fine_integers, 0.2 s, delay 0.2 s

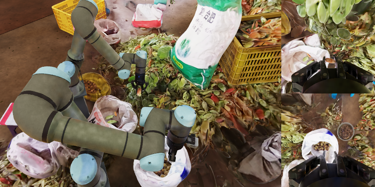R 390 -437 532, -7 -8 -99, -55 -83 10, 35. L 464 167 302, -16 -31 -94, 83 -56 5, 37. Camera 135 -687 1368, 24 60 -76, 93 -36 1
39042,-43739,53209,29138,-8843,-695,3466,46439,16700,30202,25654,13570,-4314,3701

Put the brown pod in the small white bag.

39039,-43738,53205,29149,-8819,-690,3414,33404,15242,24639,30926,5480,-6918,3629
